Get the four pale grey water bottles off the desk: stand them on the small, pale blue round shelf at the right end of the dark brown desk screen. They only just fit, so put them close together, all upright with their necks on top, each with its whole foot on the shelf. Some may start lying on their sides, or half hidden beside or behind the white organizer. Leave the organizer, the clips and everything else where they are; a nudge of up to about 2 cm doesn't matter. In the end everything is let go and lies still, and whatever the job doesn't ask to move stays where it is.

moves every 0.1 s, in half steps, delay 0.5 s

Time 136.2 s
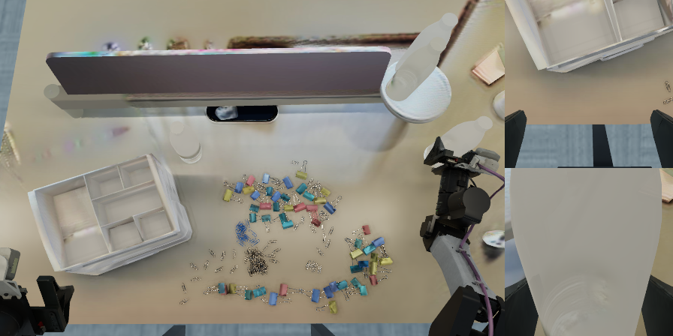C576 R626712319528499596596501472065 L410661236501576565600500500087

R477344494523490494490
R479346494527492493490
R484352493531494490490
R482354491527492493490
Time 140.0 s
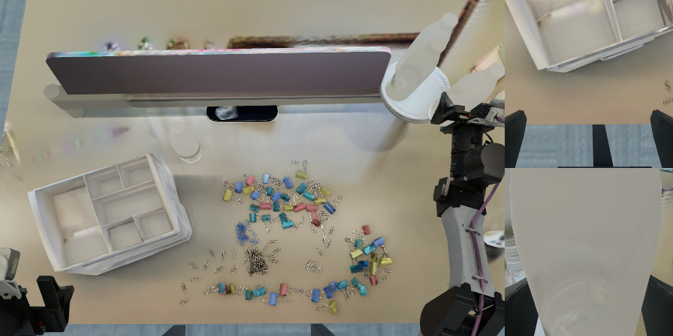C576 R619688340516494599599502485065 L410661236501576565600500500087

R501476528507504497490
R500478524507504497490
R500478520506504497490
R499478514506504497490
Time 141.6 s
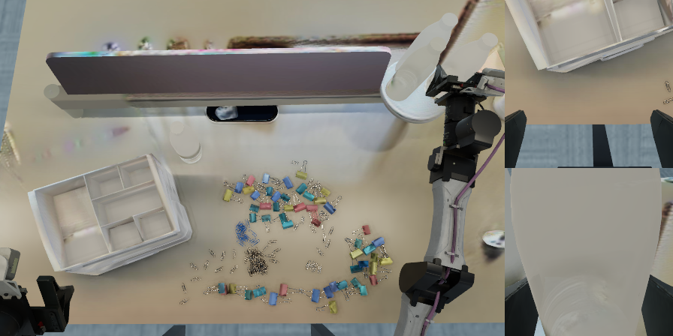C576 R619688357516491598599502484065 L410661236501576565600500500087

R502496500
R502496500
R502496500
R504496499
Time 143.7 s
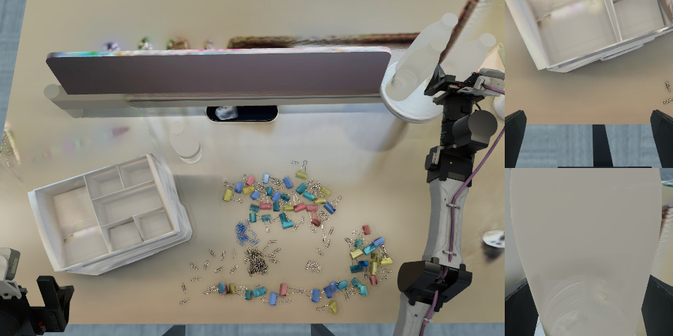C576 R619688358517490598598501483065 L410661236500576565600500500087

hold
hold
R500508502
R501516504
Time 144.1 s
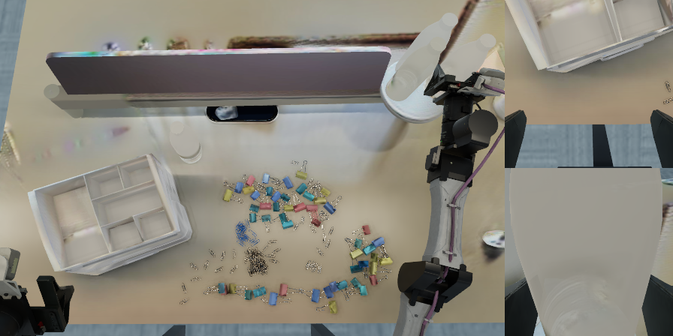C576 R619688357517491598598501483072 L410661236500576565600500500087

R501518504
R500518502
R501532504
R501536494494500501500
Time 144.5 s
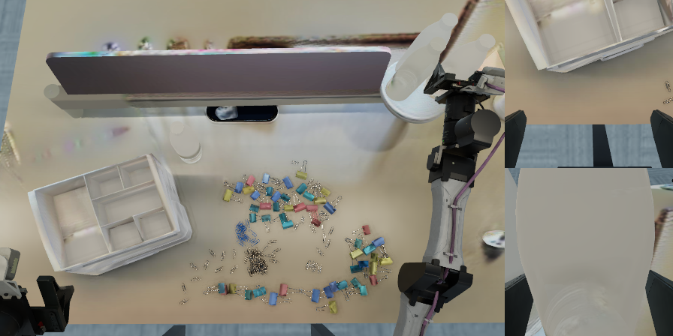C576 R619686357517489598598501483077 L410661236500576565600500500087

R499514482
R493498465
R489478451
R484472438
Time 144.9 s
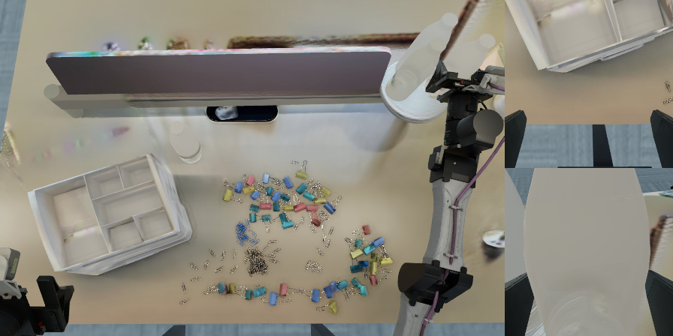C576 R619683357517487598598501483077 L410661236500576565600500500087

R481476428
R474486424
R467494421
R474502438
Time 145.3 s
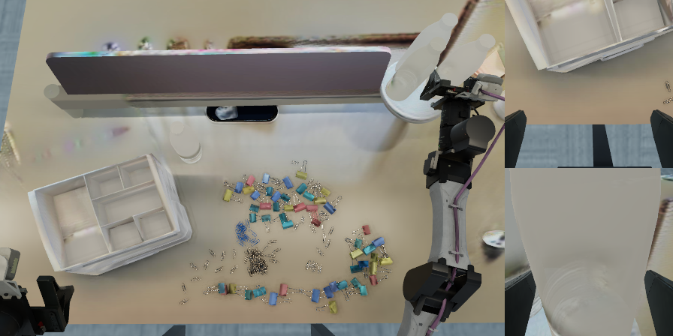C576 R618690354517491598598501483077 L410661236500576565600500500087

R472504446
R467508453
R464510458
R469506463
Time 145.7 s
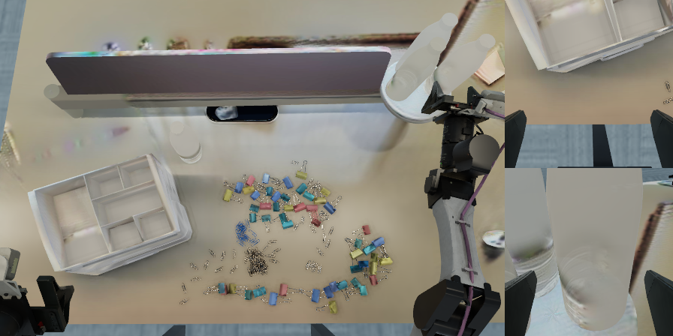C576 R615684342517489598598501483077 L410661236500576565600500500087

R476504468
R483504473
R484508479
R484510479
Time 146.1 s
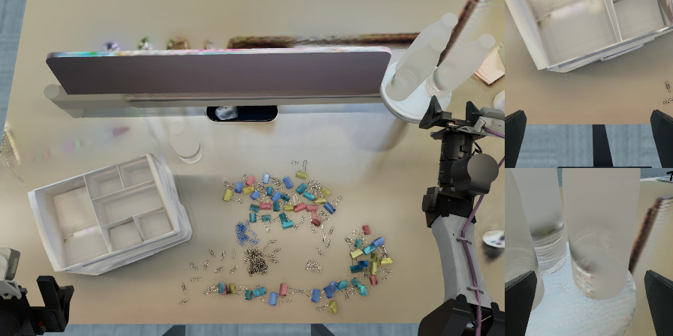C576 R611683334518489598598501483077 L410661236500576565600500500087

R482510479
R482510479
R482506479
R487508484
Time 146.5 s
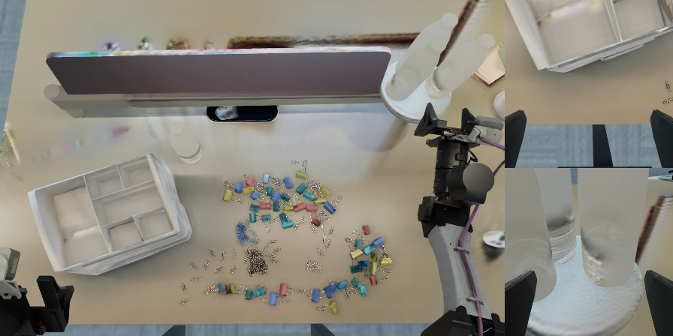C576 R608682330517489598598501483077 L410661236500576565600500500087

R490510490
R492512491
R493514493
R493512493
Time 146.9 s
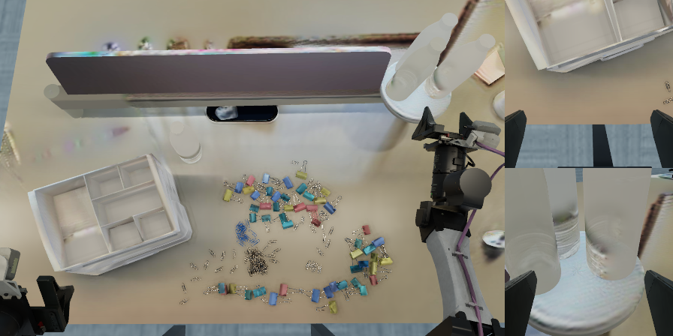C576 R607682327518489598598501483077 L410661236500576565600500500087

R493512493
R493510495
R495504497
hold
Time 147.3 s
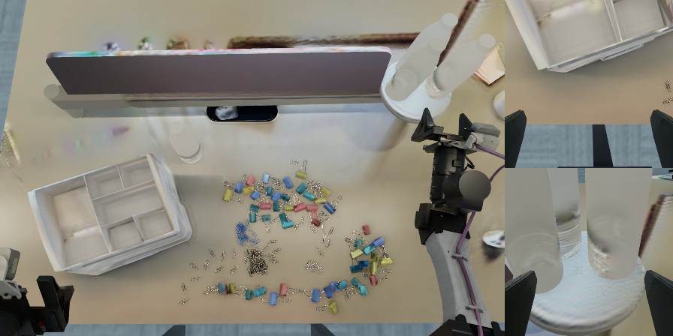C576 R606681326518489598598501482077 L410661236500576565600500500087

hold
hold
hold
hold
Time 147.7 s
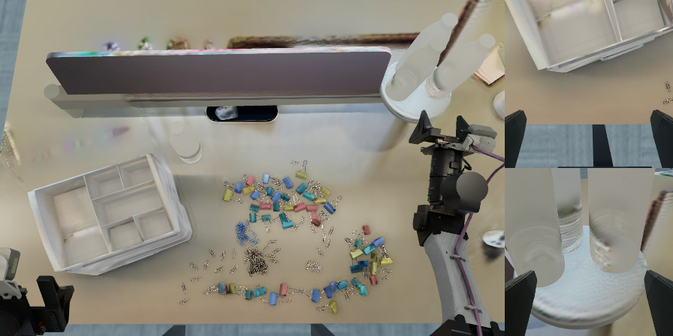C576 R605683325517490598598501483077 L410661236500576565600500500087

hold
R486506503500498500510
R470510504500494500510
R444516506498490500507
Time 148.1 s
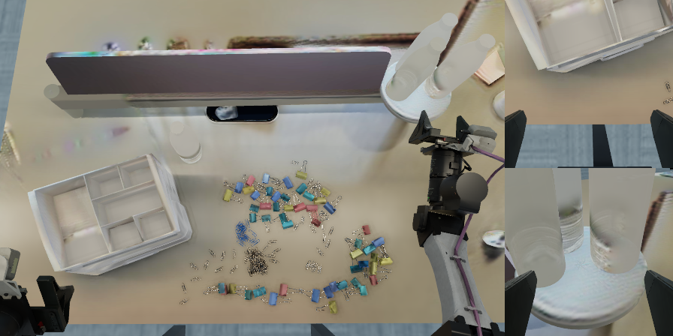C576 R605683325517490598598501483077 L410661236500576565600500500087

R424522508498486500500
R418522507498484500500
R418524507498484500500
R420526507498486500500
R420526507498486500500
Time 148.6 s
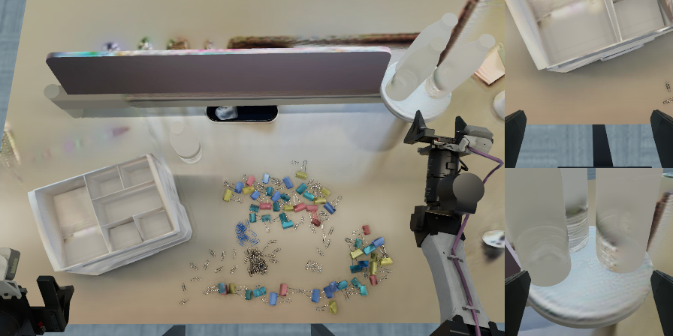C576 R603683325517489598599501483086 L410661236500576565600500500087

R440528505496488501500
R440532505496488501500
R436538506496488501500
R422542506494486501500
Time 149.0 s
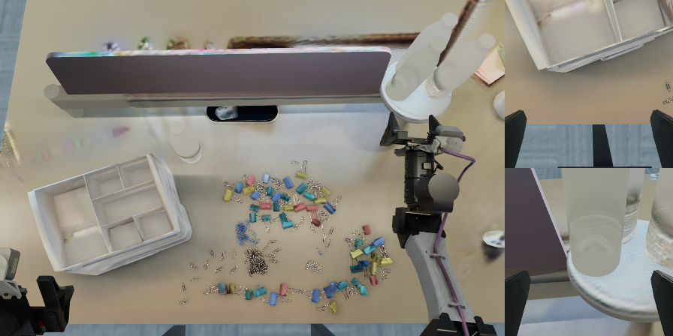C576 R588686326507489599600501493086 L410661236500576565600500500087

R434546508494488499500
R436552508492488500500
R435560510492488500500
R423570510490486500500
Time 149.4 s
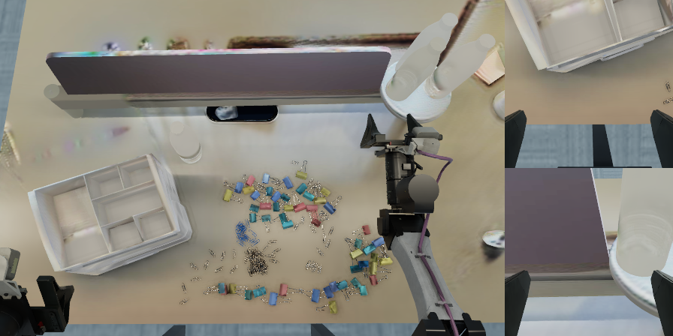C576 R576686326500488599600501500086 L410661236500576565600500500087

R435574512488488500500
R435582510487488498500
R435582510487488498500
R422584508487486498500
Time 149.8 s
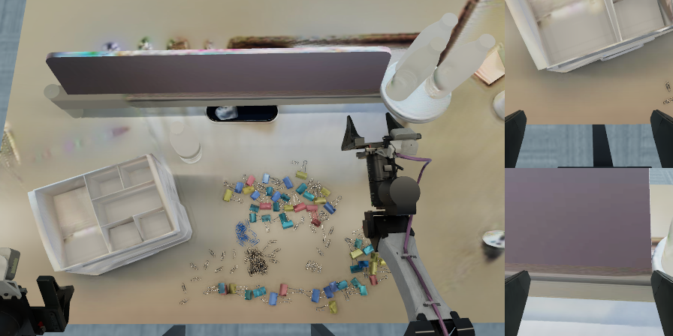C576 R564686326492486599600501508086 L410661236500576565600500500087

R434580508487488498500
R434578506489488498500
R433576502489488498500
R423580500489486498500
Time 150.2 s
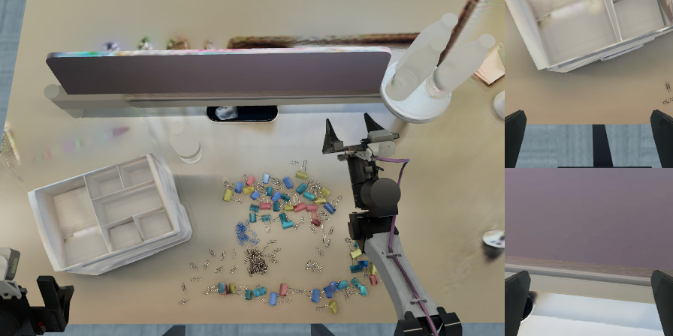C576 R553687325485486598599501515086 L410661236500576565600500500087

R435578502489488498500
R435580502489488498500
R433580500489488498500
R420580497489486496500
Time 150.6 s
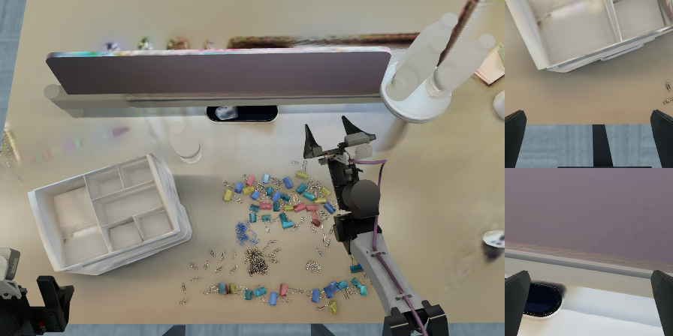C576 R540691324477486596597501523086 L410661236500576565600500500087

R433574498489488496500
R433568498491488498500
R433564498494488499500
R422566498494486499500
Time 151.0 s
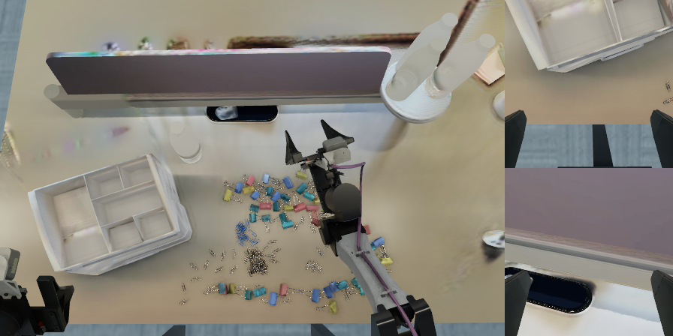C576 R528694322470486594595501530086 L410661236500576565600500500087

R433560500493488497500
R431554501496488499500
R427546501498488498500
R416552499498486498500
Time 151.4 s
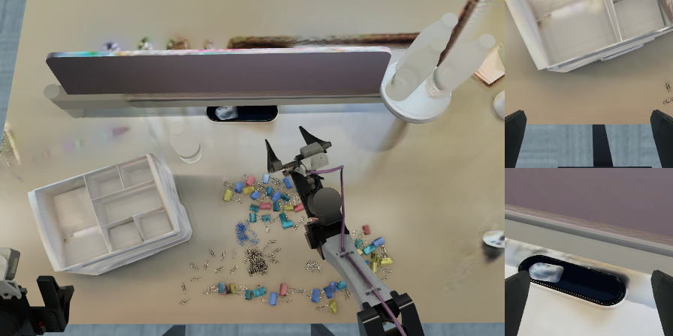C576 R517699319463488592593501537086 L410661236500576565600500500087

R431552499496488499500
R431554499496488499500
R429552501496488499500
R416554499498486498500
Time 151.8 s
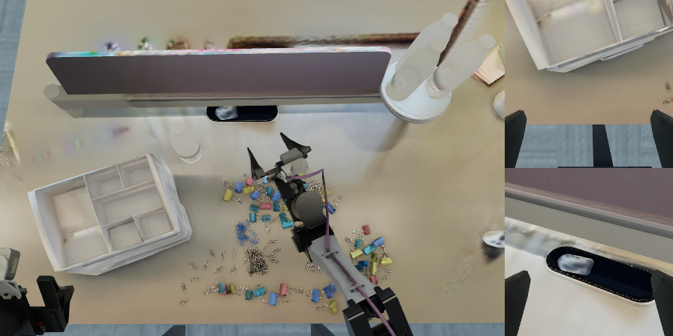C576 R505704316457489589590501544086 L410661236500576565600500500087

R429554499496488499500
R435556498496490499500
R443554500496492499500
R447552502496492499500
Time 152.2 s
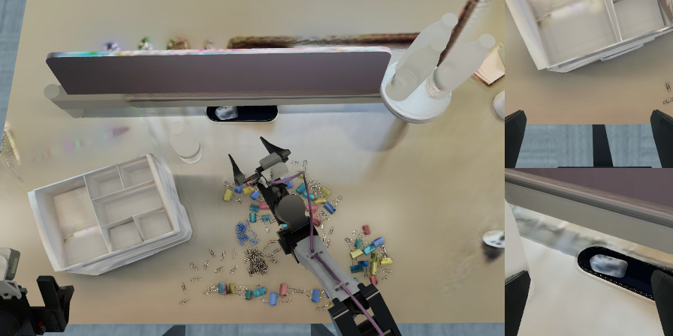C576 R494707314451488586587501550086 L410661236500576565600500500087

R451552501496492499500
R460550503495494497500
R466550504495496497500
R477546508495498497500
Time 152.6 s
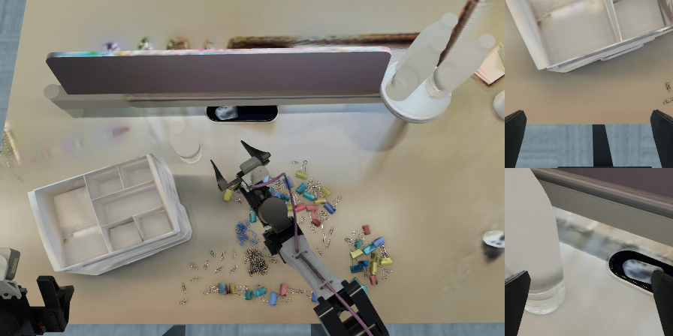C576 R482709311445487583583501555086 L410661236500576565600500500087

R479550508495498497500
R479550508495498497500
R479552508493498497500
R477552506495496497500
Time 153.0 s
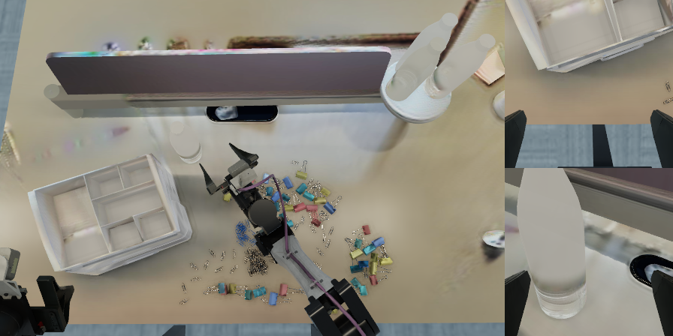C576 R476710310442487580581501558086 L410661236500576565600500500087

R474550505495496497500
R479550506493498495500
R485548507493498495500
R490546510495498497500
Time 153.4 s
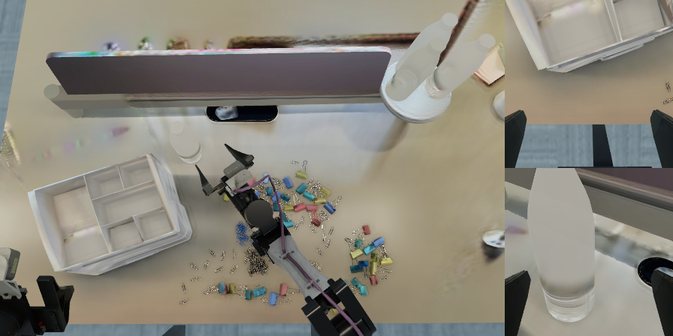C576 R473711309441486580580501559086 L410661236500576565600500500087

R492546512495500497500
R494548511495500497500
R494548511495500497500
R495544507493500495500
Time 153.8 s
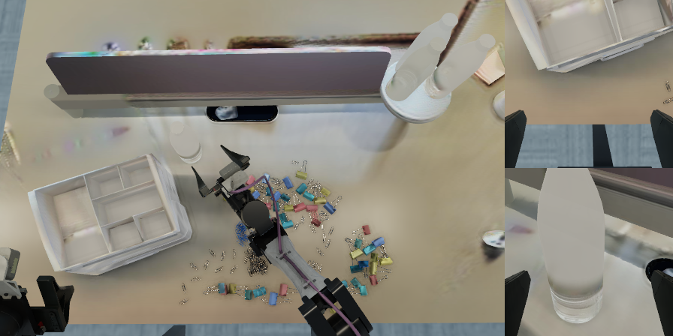C576 R471711309440486579580501561086 L410661236500576565600500500087

R499526504
R498504502
R498494502
hold
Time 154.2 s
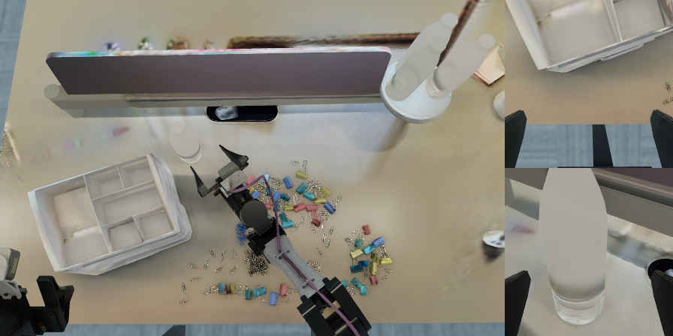C576 R470713309440486579579501561086 L410661236500576565600500500087

hold
R500504500
hold
hold
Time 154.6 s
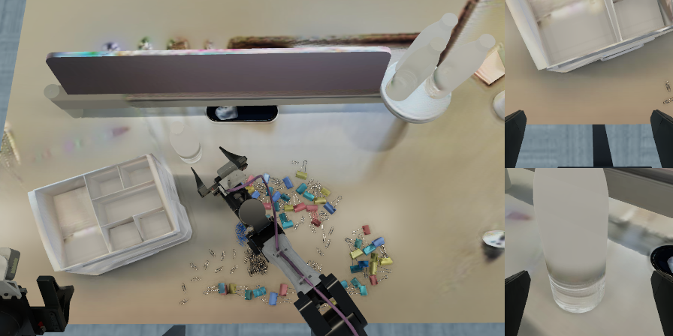C576 R470717310440489579579501561086 L410661236500576565600500500087

hold
hold
R491508506
R480516512
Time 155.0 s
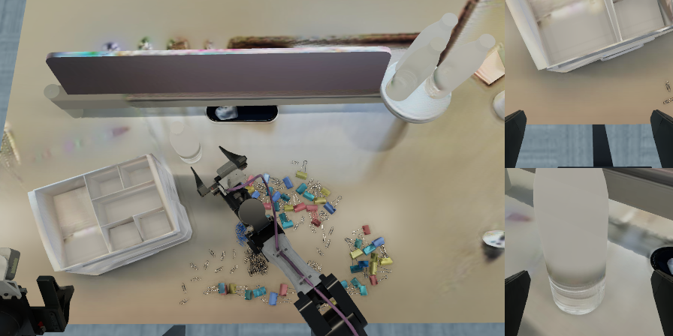C576 R470717310440489579579501561086 L410661236500576565600500500087

R460530524
R448542528
R453538521
R461524521
R468504526
R475490529
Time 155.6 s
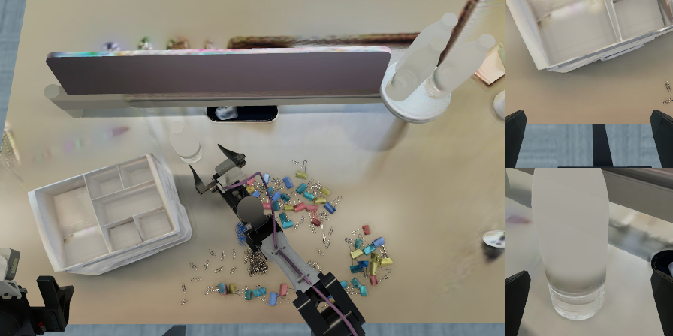C576 R468718312440489579580501561086 L410661236500576565600500500087

R482492522
R485498517
R486504515
R488504512
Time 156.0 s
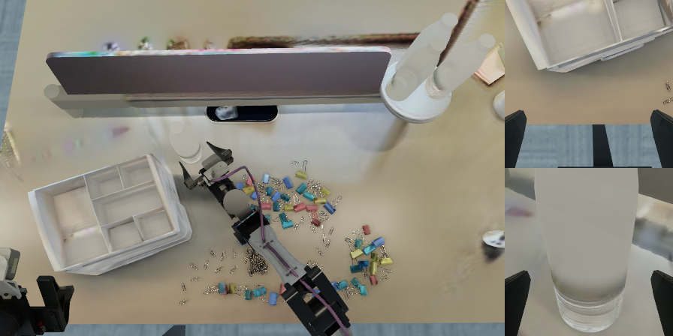C576 R460725316439491579579501561086 L410661236500576565600500500087

R488504510
R490502510
R490502510
R489502508
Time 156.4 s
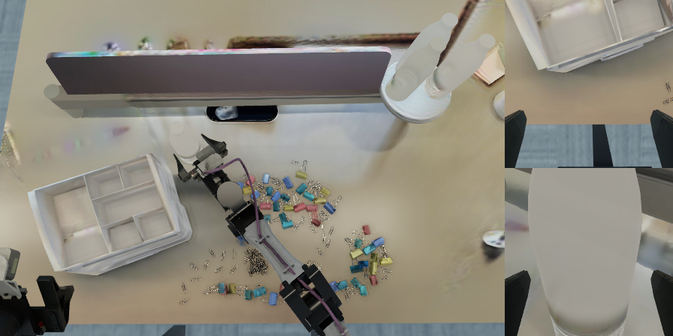C576 R457723321439490579579501561086 L410661236500576565600500500087

R493504505
R496504501
R498504498
R498504498
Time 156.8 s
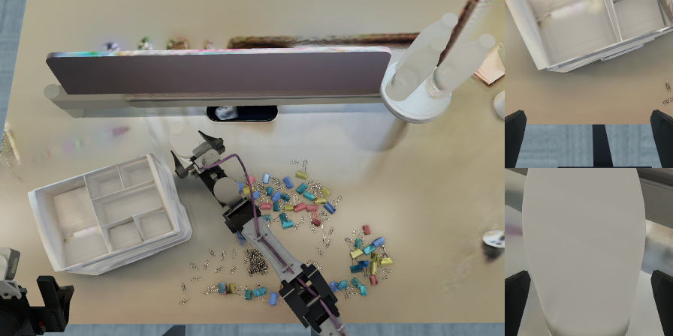C576 R455723323439490579579501561086 L410661236500576565600500500087

R498506498
R498504498
R498504498
R498504498
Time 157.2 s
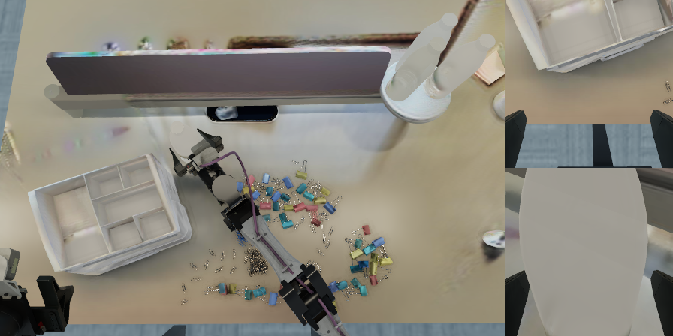C576 R454723324440489579579501561086 L410661236500576565600500500087

hold
hold
hold
hold
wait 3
